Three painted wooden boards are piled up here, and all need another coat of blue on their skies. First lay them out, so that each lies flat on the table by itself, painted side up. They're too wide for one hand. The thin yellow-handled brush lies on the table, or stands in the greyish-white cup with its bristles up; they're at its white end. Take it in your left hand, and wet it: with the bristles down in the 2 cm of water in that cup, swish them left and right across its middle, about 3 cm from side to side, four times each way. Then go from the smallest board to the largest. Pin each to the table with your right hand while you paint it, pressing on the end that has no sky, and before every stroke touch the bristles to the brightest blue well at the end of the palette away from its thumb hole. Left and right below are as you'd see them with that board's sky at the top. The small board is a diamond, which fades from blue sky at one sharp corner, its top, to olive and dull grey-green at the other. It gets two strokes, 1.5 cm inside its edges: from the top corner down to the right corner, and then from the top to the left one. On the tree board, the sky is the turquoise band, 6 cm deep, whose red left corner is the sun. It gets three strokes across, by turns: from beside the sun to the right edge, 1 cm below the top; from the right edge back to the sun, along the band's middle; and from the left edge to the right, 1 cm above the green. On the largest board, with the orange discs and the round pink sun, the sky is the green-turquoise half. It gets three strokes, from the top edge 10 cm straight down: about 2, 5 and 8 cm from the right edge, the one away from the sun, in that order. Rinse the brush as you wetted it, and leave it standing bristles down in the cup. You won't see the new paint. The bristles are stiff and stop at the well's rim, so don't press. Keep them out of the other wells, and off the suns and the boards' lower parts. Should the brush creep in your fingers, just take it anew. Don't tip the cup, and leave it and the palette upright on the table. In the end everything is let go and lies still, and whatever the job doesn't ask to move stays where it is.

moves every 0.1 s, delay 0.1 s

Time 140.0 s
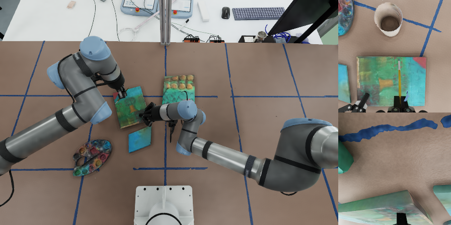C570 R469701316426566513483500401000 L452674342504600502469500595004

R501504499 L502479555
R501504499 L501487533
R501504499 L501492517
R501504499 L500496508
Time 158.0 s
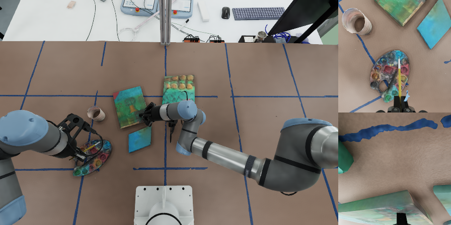C570 R469701316426566513483500401000 L419662262494599490587500451004

R501504499 L501491501
R501504499 L501495501
R501504499 L501497500
R501504499 L501498500
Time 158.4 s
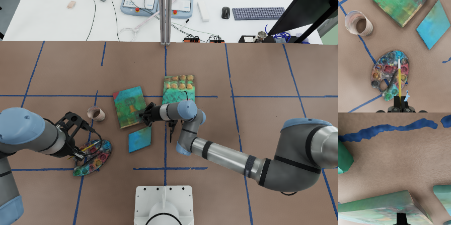C570 R469701316426566513483500401000 L419660262494599490587500451004

R501504499
R501504499
R501504499
R501504499
R501504499
R501504499
R501504499
R501504499
R501504499 L501503504500501500496
R501504499 L505509513500504500496
R501504499 L512519529500508500496
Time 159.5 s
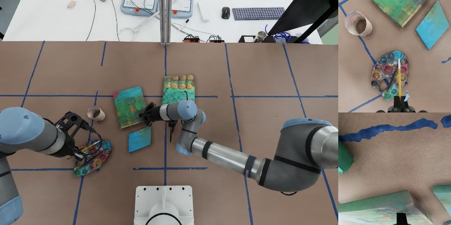C570 R469701316426566513483500401000 L420660263494599491587500450004

R501504499 L520529548500513500496
R501504499 L528537568500518500495
R501504499 L536541587500523500495
R501504499 L543540605500527501495
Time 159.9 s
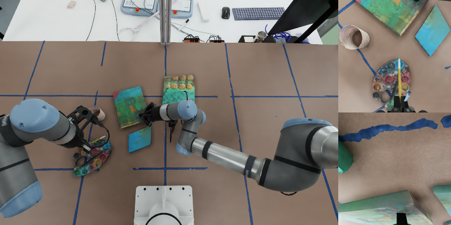C570 R469701316426566513483500401000 L425667275493599491580500441004

R501504499 L547535619500529501495
R501504499 L538524596500523501495
R501504499 L539516602500524501495
R501504499 L539507607500524501495
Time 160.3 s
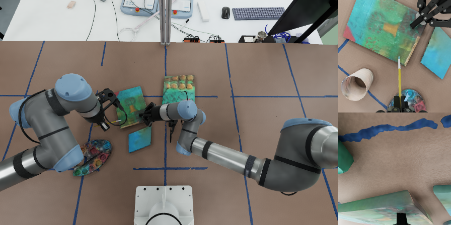C570 R469701316426566513483500401000 L435676300491599493565501424004

R501504499 L542498617500526501496
R501504499 L542489621499527501495
R501504499 L539481616499526501495
R501504499 L534476604499524501495
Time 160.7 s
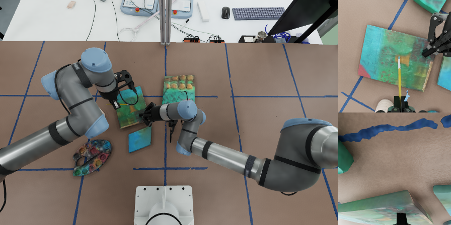C570 R469701316426566513483500401000 L444675328489599495548501412004

R501504499 L527475587499520500495
R501504499 L520479564499515500496
R501504499 L512485542499509500496
R501504499 L507491524500505500496
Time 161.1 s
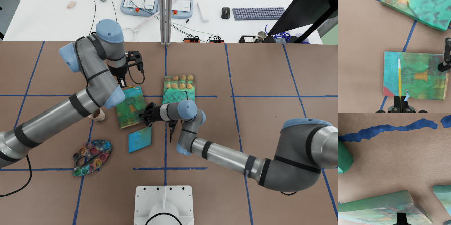C570 R469701316426566513483500401000 L451670347488599496533500406004

R501504499 L504495513
R501504499 L502497506
R501504499 L501498503
R501504499 L500499502
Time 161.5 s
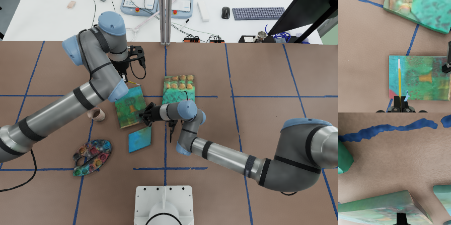C570 R469701316426566513483500401000 L451669350488599496531500405004

R501504499
R501504499
R501504499
R501504499
R501504499
R501504499
R501504499
R501504499
R501504499 L499506499
R501504499 L499512499
R501504499 L498516499
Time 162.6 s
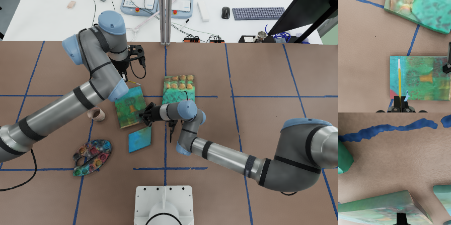C570 R469701316426566513483500401000 L451669351488599497531501405004

R501504499 L497521498
R501504499 L497523497
R501504499 L497522497
R501504499 L496523497
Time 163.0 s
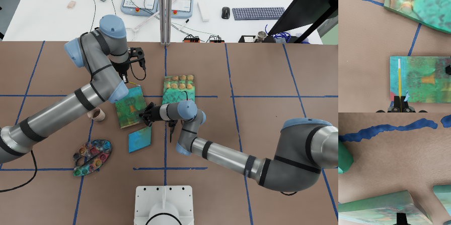C570 R469701316426566513483500401000 L451673351488599497531501405004

R501504499 L496524497
R501504499 L496522497
R501504499 L495519497
R501504499 L494516497
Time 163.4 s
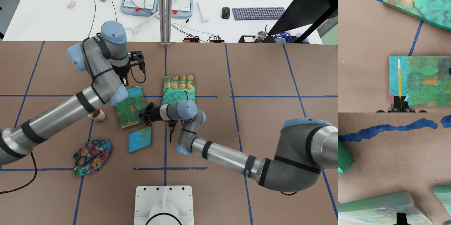C570 R469701316426566513483500401000 L450678350488599497531501405004

R501504499 L493513496
R501504499 L492511496
R501504499 L492510496
R501504499 L492509496
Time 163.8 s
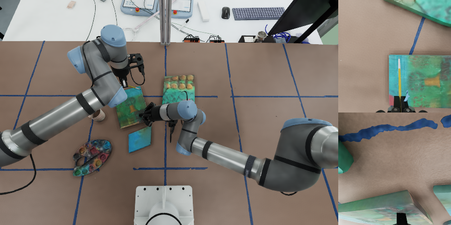C570 R469701316426566513483500401000 L448681350488599497531501405004

R501504499 L490507495
R501504499 L487505494
R501504499 L484503493
R501504499 L482502493
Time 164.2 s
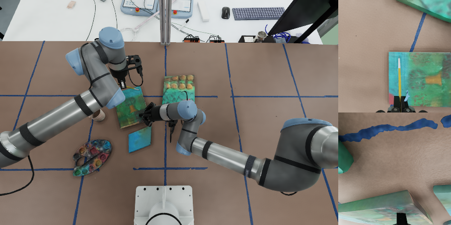C570 R469701316426566513483500401000 L446682349488599497531501405004

R501504499 L481502493
R501504499 L481501493
R501504499 L481501493
R501504499 L481501493
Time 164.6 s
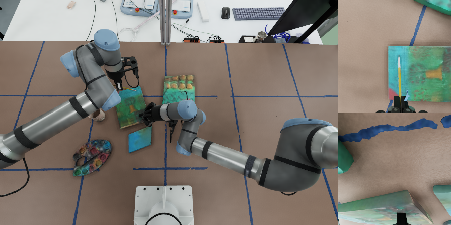C570 R469701316426566513483500401000 L442683347488599497531501405004

R501504499 L480500493
R501504499 L480500494
R501504499 L480500494
R501504499 L480500494
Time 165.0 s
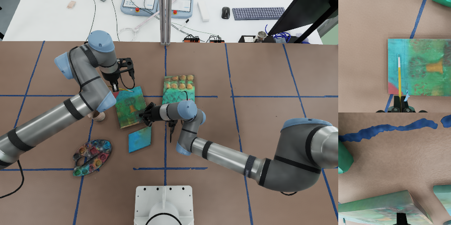C570 R469701316426566513483500401000 L437683346488599497531501405004

R501504499 L480500493
R501504499 L480500493
R501504499 L481501493
R501504499 L481501493
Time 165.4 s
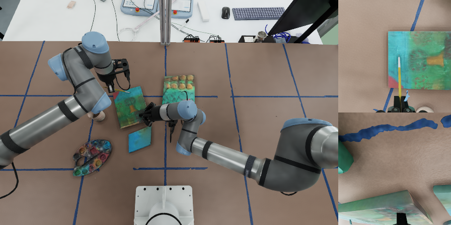C570 R469701316426566513483500401000 L432683344488599497531501405004

R501504499 L481501494
R501504499 L481500494
R501504499 L480500494
R501504499 L480500493
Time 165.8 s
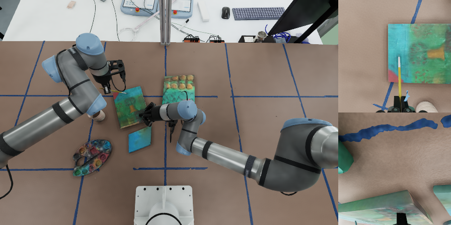C570 R469701316426566513483500401000 L428683343488599497531501405004

R501504499 L480500493
R501504499 L481500493
R501504499 L481500493
R501504499 L481501494
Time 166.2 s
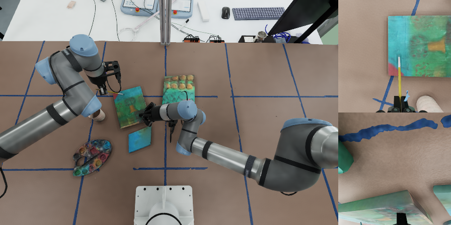C570 R469701316426566513483500401000 L423683341488599497531501405004

R501504499 L481501494
R501504499 L481501494
R501504499 L485500495
R501504499 L489500496
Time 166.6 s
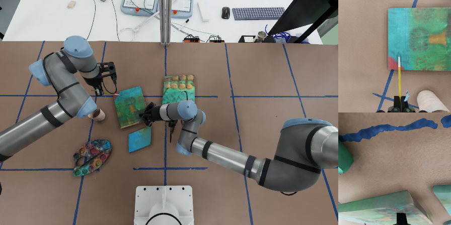C570 R469701316426566513483500401000 L419683340488599497531501405004

R501504499 L494494497
R501504499 L497488498
R501504499 L498482499
R501504499 L499479499
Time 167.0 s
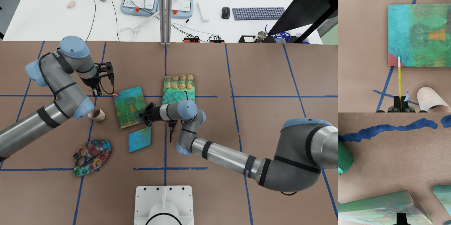C570 R469701316426566513483500401000 L418682339488599497531501405004

R501504499 L499477499
R501504499 L499481499
R501504499 L500481499
R501504499 L500480500
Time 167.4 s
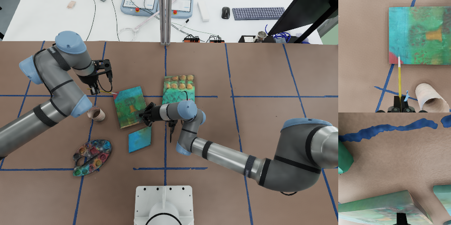C570 R469701316426566513483500401000 L417677339488599496531501405004

R501504499 L501478500
R501504499 L501476500
R501504499 L501475500
R501504499 L501480500
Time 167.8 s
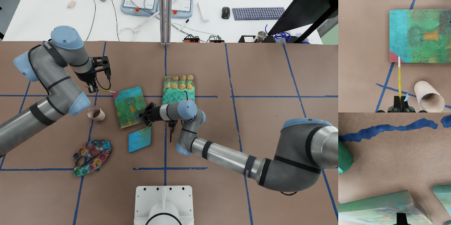C570 R469701316426566513483500401000 L417672339488599496531501405004

R501504499 L501486500
R501504499 L501492499
R501504499 L500495499
R501504499 L500497499
